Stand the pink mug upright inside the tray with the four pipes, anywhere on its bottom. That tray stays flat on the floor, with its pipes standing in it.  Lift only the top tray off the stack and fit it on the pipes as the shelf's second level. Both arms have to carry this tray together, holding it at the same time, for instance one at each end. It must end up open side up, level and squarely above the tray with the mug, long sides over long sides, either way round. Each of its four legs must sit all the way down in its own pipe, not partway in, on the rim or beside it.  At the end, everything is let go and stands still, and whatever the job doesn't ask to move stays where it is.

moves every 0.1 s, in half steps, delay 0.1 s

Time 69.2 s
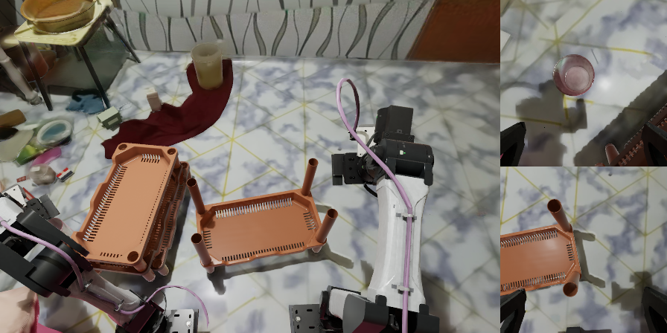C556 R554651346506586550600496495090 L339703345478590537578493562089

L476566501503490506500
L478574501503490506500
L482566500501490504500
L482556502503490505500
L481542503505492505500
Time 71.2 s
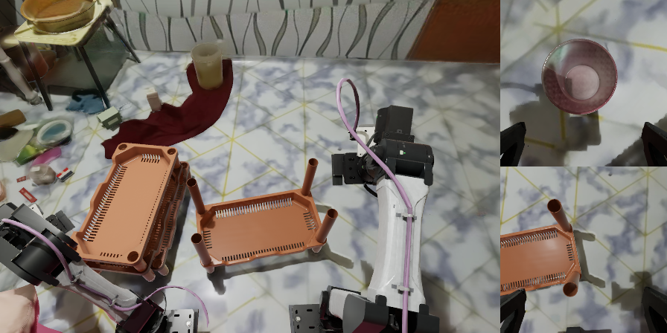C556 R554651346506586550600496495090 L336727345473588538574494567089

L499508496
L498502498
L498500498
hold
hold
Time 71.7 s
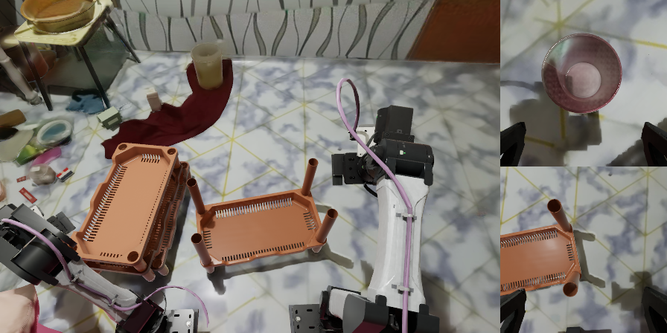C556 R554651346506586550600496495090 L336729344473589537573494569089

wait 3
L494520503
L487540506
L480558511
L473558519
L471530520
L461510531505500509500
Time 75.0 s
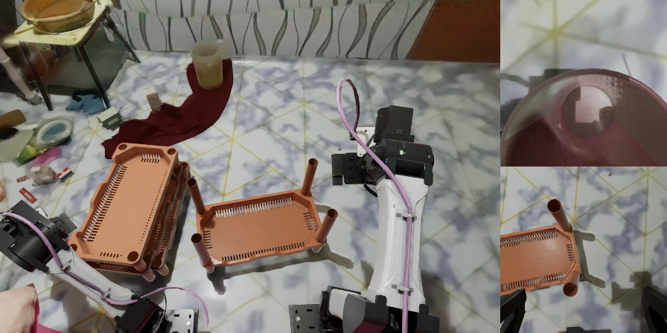C556 R554651346506586550600496495090 L327746352473589536572494569089

L502502498500500500471
L500502498500500500485
L500502498500500500489
L500502498500500500489
L500502498500500500489
L500476498
L502450498
L502408498
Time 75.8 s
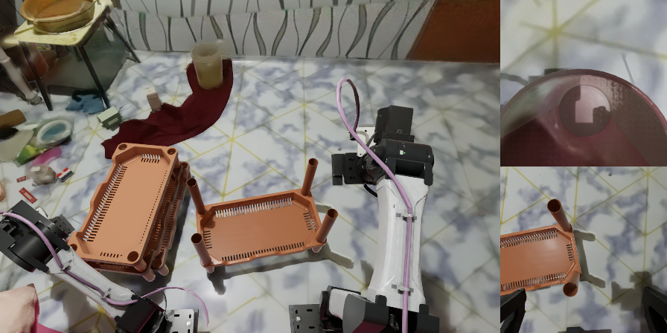C556 R554651346506586550600496495090 L327746352473589536572494569073

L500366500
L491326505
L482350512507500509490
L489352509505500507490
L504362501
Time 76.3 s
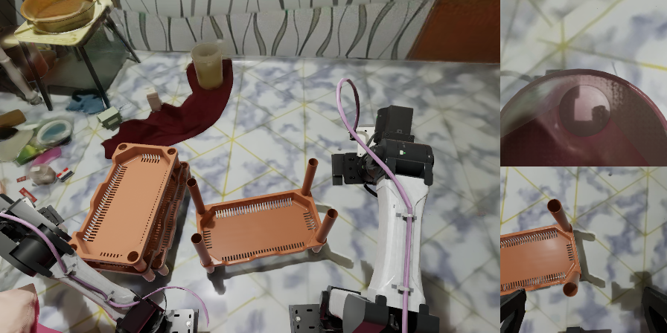C556 R554651346506586550600496495090 L327728352473589536572494569072

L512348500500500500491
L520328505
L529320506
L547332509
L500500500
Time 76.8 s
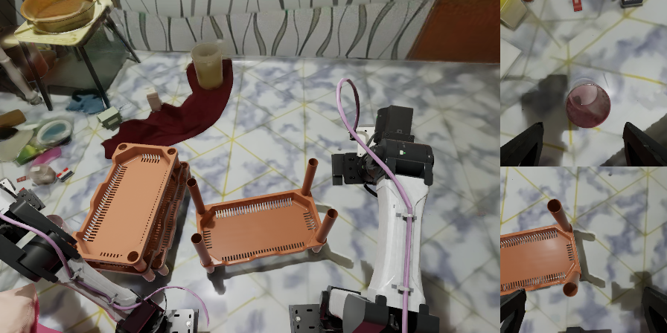C556 R554651346506586550600496495090 L327702354472589537572494569061

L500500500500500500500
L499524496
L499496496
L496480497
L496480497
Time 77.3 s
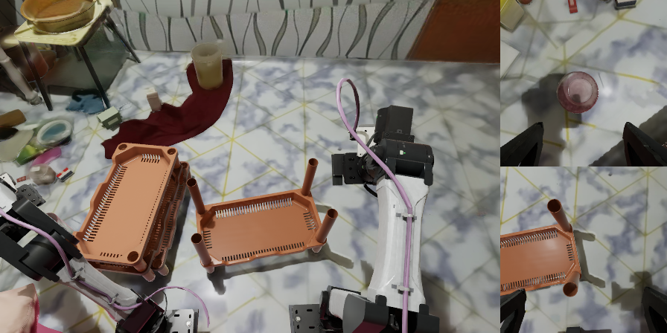C556 R554651346506586550600496495090 L328701355473589536573494569061

L497510494505500507510
L496538487507500507510
L496552485507500509506
L487546488511500512510
L476534497514500518510
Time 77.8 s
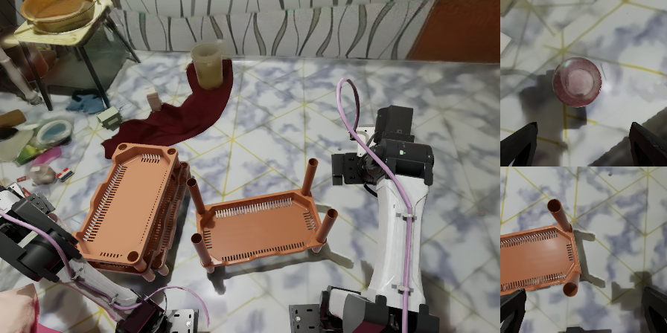C556 R554651346506586550600496495090 L330712352475590534572494569073

L476532501514502518506
L479524503512502516500
L481520505512504514509
L483520506511504512509
L490526503509504507505
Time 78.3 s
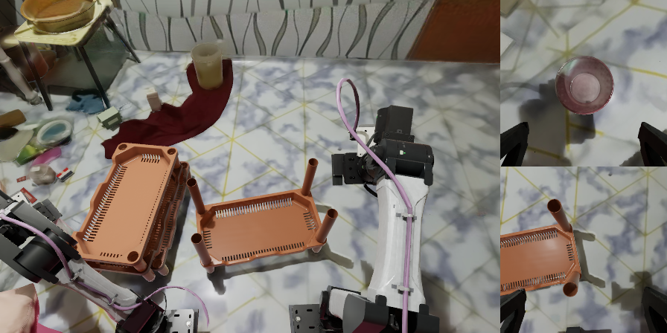C556 R554651346506586550600496495090 L329719351468587538571495570087

L492524501507504505500
L494522501507504505500
L494518501505504505500
L496518501505504505500
L496520501506504503500
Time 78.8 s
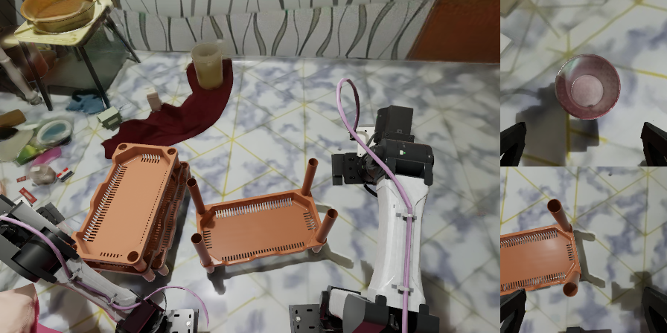C556 R554651346506586550600496495090 L328723350466585540571495570089

L496518499506504503500
L496512499504504503500
L498506502504504503500
L499502504504504503500
L500504502
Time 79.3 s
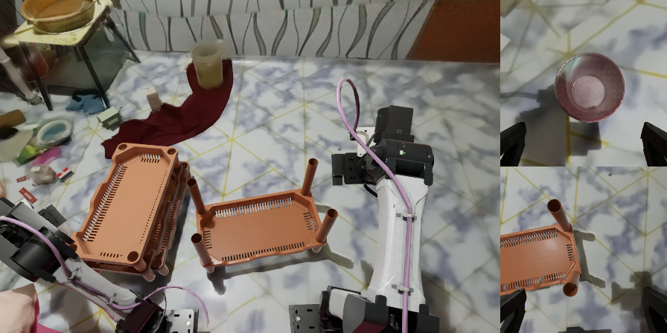C556 R554651346506586550600496495090 L328725350465585541571495570089

L502504502
hold
hold
hold
hold
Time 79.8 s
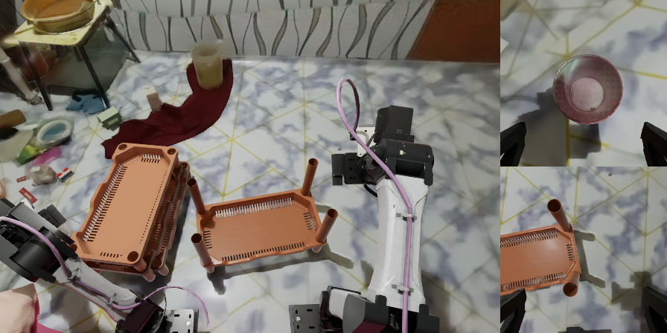C556 R554651346506586550600496495090 L328725350465584542572495569089

hold
hold
L498526502498502498500
L495552505
L490570513499502496500
L485570518
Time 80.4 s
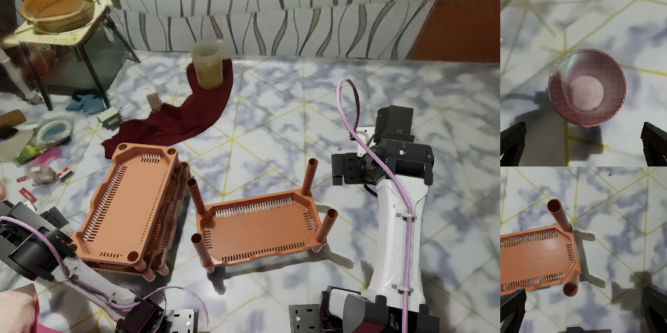C556 R554651346506586550600496495090 L328731350467585542573494568089

L481534520
L467510532505500507500
L460496539507500509500
L458500543507500509500
L472506530503500505500
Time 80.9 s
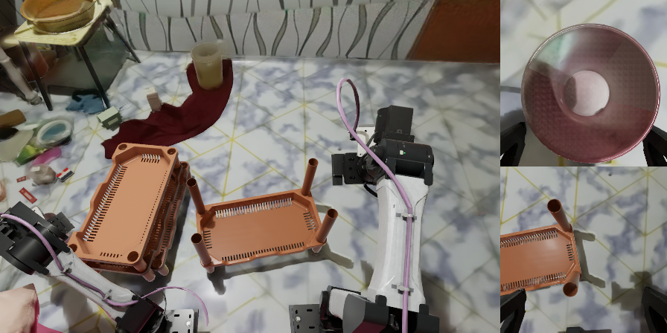C556 R554651346506586550600496495090 L325742352469586541573493568089

L480508526
L482502526
L482498528
L484498526
L487500524
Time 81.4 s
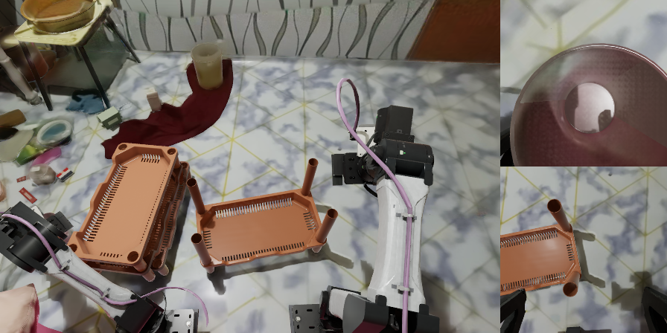C556 R554651346506586550600496495090 L322745355469585541573494568089

L489502525
L489502523
L491498521
L496492518
L496490514
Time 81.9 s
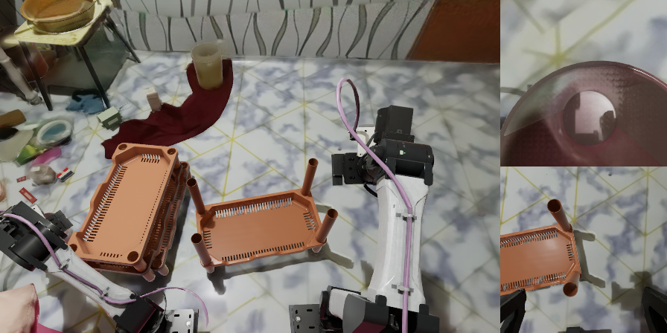C556 R554651346506586550600496495090 L320747356469585542573494568089

L498490514
L498490514
L498490514
L499492510
L499496504
hold
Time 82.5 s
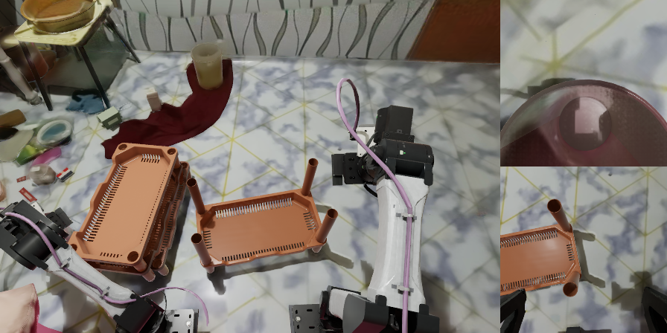C556 R554651346506586550600496495090 L320746359468585543573493567089

L499500496
hold
hold
hold
L498500500500500502472
